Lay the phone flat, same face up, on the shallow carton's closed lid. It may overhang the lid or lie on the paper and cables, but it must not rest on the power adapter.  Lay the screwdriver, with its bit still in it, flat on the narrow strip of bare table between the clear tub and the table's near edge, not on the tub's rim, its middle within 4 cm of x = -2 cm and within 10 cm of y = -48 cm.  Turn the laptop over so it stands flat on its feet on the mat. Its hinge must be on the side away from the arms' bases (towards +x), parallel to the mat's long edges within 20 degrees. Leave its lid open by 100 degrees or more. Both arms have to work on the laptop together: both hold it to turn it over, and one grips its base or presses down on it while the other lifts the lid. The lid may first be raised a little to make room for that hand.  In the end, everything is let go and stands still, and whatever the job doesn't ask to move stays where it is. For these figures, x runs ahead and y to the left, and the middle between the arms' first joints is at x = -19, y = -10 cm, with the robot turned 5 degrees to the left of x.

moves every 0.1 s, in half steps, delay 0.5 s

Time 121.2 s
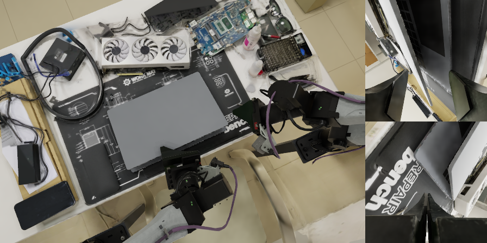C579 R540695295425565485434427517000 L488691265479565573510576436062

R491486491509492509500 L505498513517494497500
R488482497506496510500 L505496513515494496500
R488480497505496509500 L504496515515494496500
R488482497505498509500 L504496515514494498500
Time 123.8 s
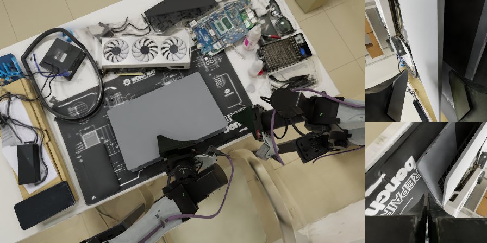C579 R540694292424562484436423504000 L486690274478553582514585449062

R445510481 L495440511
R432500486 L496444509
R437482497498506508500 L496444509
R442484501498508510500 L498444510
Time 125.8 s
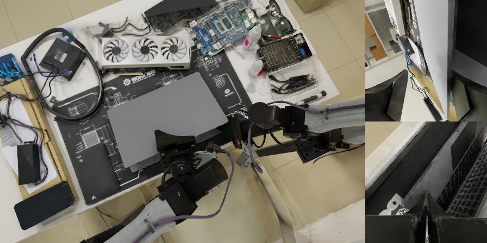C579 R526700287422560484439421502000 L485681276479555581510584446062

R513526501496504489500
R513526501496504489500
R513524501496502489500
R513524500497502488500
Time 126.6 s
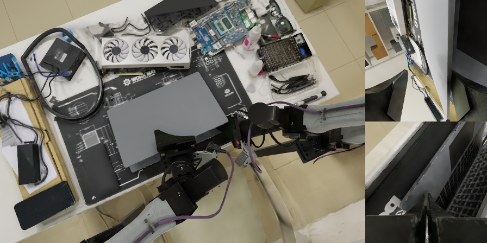C579 R525700287421559484440420502000 L485680276478554581510584447062

R515526501497502488500 L490452526494506495500
R515524501497502488500 L484428543492510494500
R515526501497502488500 L481414551491514496500
R515524501497502488500 L478422556490518502500
R513524500497502488500 L479438554489522506500
R515524501497502488500 L479448559491524509500
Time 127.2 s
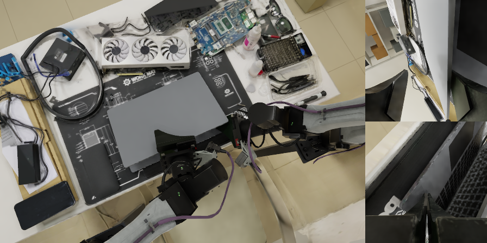C579 R525700287421559484440420502000 L484679277478554581511584447062

R515526501497502488500 L476450566496522509500
R515526501497502488500 L473456571498520508500
R513524500497502488500 L471458579501518507500
R515524501497502488500 L481474560500516504500
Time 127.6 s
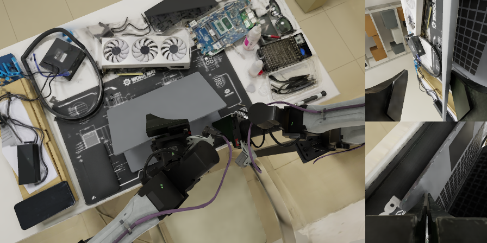C579 R525700287421559484440420502000 L480664287483554582514584448062

R515524501497502488500 L481482564502516505500
R515526501497502488500 L481488573502516505500
R515526501497502488500 L487494565502514505500
R513524500497502488500 L484498576503512504500
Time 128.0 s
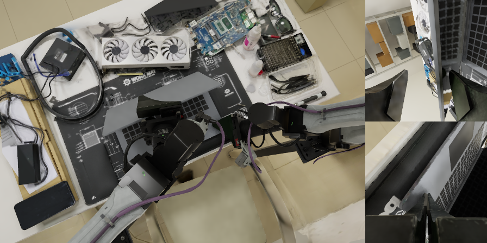C579 R525700287421559484440420502000 L476655297487553584510585447062

R513524500497502488500 L485508584503514504500
R513524500497502488500 L494516574501514503500
R515524501497502488500 L493522576502514501500
R515526501497502488500 L497530572499516502500
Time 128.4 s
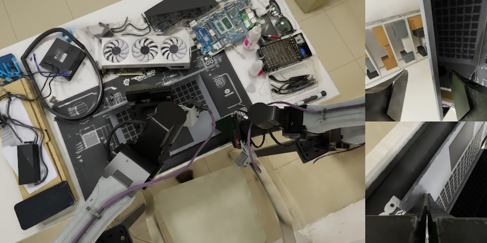C579 R525700287421559484440420502000 L470650305489551585508586450062

R513524500497502488500 L499534572500516500500
R515524501497502488500 L505536560498516499500
R515526501497502488500 L510540553498516499500
R515526501497502488500 L519546549495518497500
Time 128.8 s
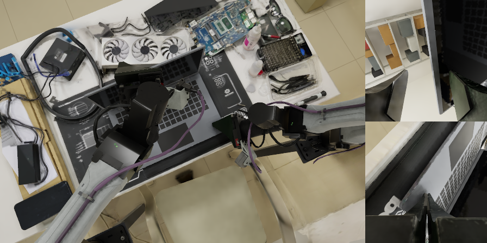C579 R525700287421559484440420502000 L465647314488548587506588453062

R513524500497502488500 L522552548495518497500
R513524500497502488500 L523552544494518495500
R515526501497502488500 L525554541494518495500
R515526501497502488500 L524554538492520494500
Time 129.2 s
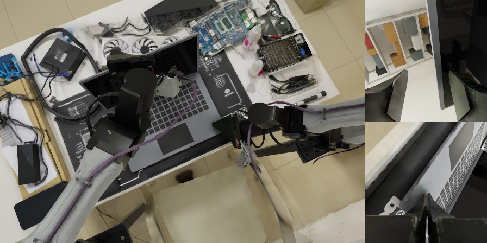C579 R525700287421559484440420502000 L461646321486544589504590456062

R513524500497502488500 L524554538492520494500
R515526501497502488500 L524556538492520494500
R515526501497502488500 L528556535491518496500
R515526501497502488500 L531558528489518495500
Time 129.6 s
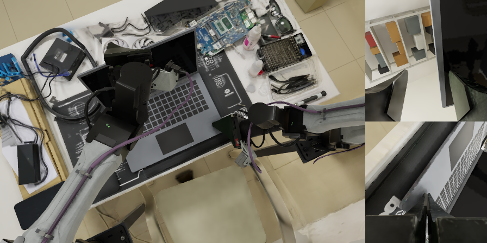C579 R525700287421559484440420502000 L459646325485542589504591458062

R515524501497502488500 L533558524489518495500
R515524501497502488500 L533558520489518495500
R515526501497502488500 L533558520487518494500
R515526501497502488500 L533560520487518494500
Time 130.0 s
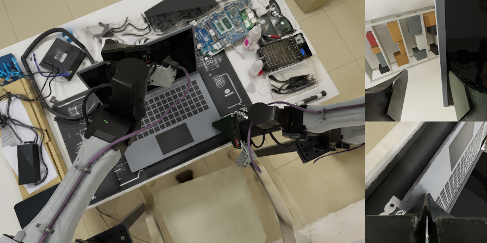C579 R525700287421559484440420502000 L458646327485541590504591459062

R515524501497502488500 L532558517486518496500
R515526501497502488500 L529548509489518495500
R515526501497502488500 L523530502491514496500
R515524501497502488500 L516516499495510496500
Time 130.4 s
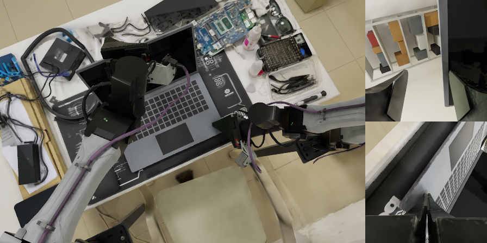C579 R525700287421559484440420502000 L458646328485540590504592460062

R515524501497502488500 L510514498496506498500
R515524501497502488500 L504512495
R515524501497502488500 L500510496
R515524501497502488500 L498510495
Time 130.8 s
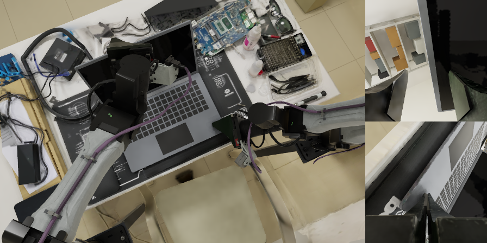C579 R525700287421559484440420503000 L461652330490544589503590456062

R515524501497502488500 L498506495
R515524501497502488500 L497504496
R515524501497502488500
R515524501497502488500
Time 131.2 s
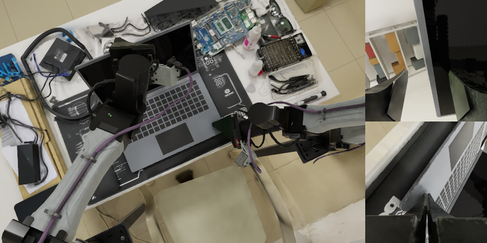C579 R525700287421559484440420503000 L462652331494545589503589455062

R515524501497502488500 L498496499
R515524501497502488500
R513524500497502488500
R515524501497502488500
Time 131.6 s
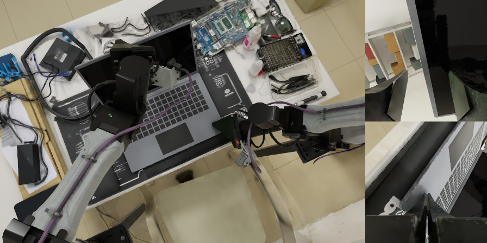C579 R525700287421559484440420503000 L462654330494546589502589454062

R515524501497502488500 L506494469498500495500
R515524501497502488500 L510490441495500491500
R515524501497502488500 L507486443497498492500
R515506501497502488500 L511466430500498487500
R515488501495504487500 L512460417501496483500
R513472500495506487500 L508472402497496483500
R515454501493508488500 L506484397493494481526
R510436502493510492500 L502496397491492481526
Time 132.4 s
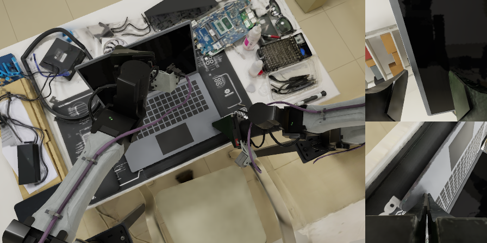C579 R525700287421559484440420503000 L462657326494549587502587451062

R501420503495510497500 L498506397491490482516
R504414506493516501500 L496516396489490481500
R512418508490520498500 L495518398489490481500
R519424511488524497500 L491520401491490482500
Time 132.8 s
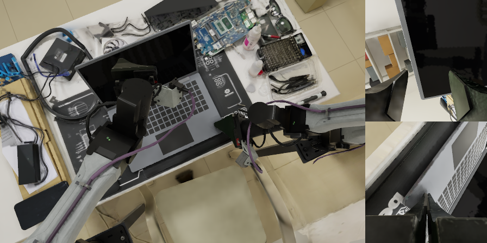C579 R528700287425564484435425506000 L465654314499549587508587452071

R523424513486528496540 L491522401490490484500
R529426514486530498540 L490524400490490484500
R531428514486530498540 L490524405490490484500
R522442510491522500540 L488514430493490488500
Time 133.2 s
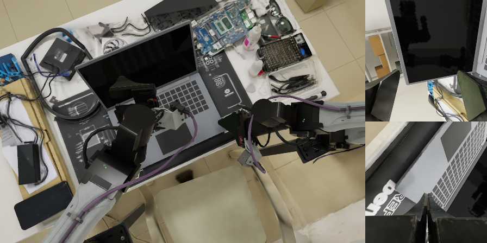C579 R530692288426566487433427513000 L467656300502552585515584448087

R521438512490526502540 L487514439494490490500
R523436513490528502526 L487514443493492492500
R523426513489528504508 L486516440492492494500
R515428511492522507500 L485508451494492495500
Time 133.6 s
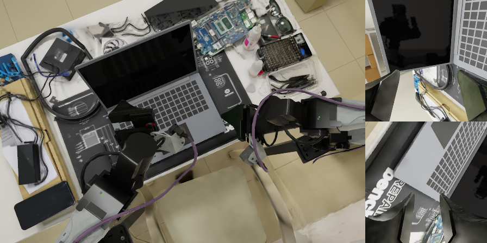C579 R534684289427568493433431528043 L467661286506555583522580445087

R515438511492520507500 L487502467495492496500
R514446509495518506500 L484500477496492498500
R511444510497516507500 L484500482497494501500
R506440510498514510500 L485498484497494501500
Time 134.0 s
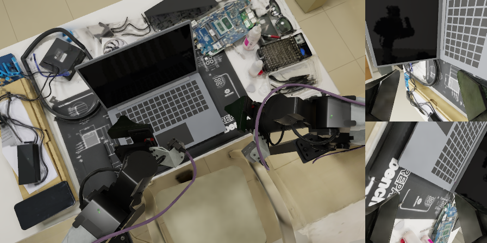C579 R538680291430571498434436540085 L468664278508557582526578443087

R506438507497514512500 L485498484
R506440507497512512500 L487496485
R506438507497512512500 L489496486
R501442507499510513500 L494498490
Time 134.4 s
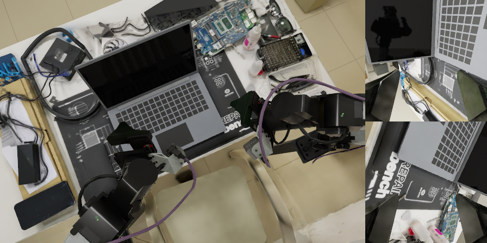C579 R542678292431573502437439548085 L468664276508558581528577443087

R497446505500508513500 L495500496
R496452505503504512500
R494452504503502512500
R492452503502500514500
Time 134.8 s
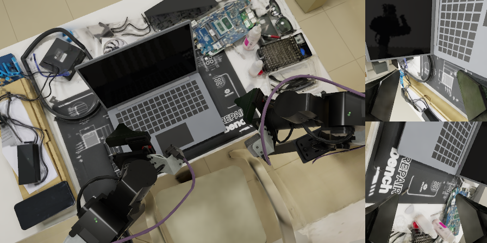C579 R543676293432573504439441553085 L467664275507558581529577443087

R490450502502500514500
R490456502502500514500
R495474502503500508500
R499494502
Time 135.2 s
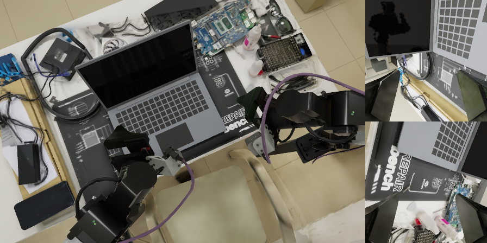C579 R544675293433574505440442555085 L466664274506559581529576442087

hold
hold
hold
hold
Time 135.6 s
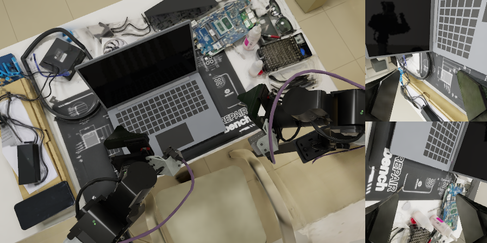C579 R543669293428569506444438555085 L466664274505559581529576442087

hold
hold
hold
hold
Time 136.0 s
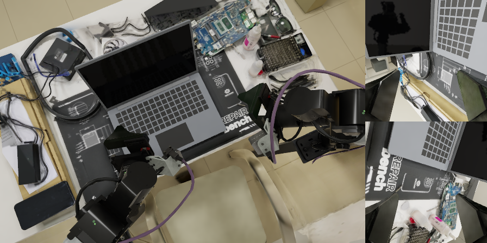C579 R543669294428569507444438555085 L466664274505559581529576442087

hold
hold
hold
hold
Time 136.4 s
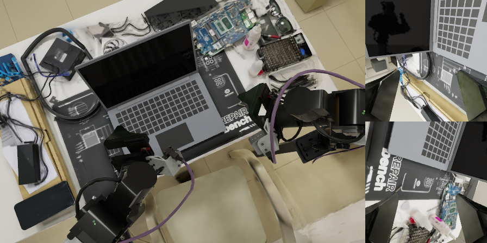C579 R543669293428569507444438555085 L466664274505559581529576442087

hold
hold
hold
hold
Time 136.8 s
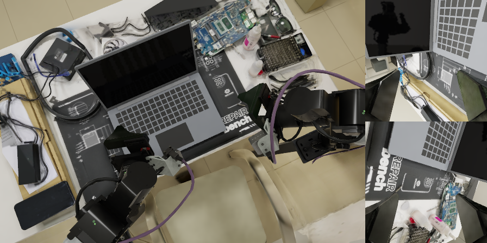C579 R543669293428569507444438555085 L466664274505559581529576442087

done
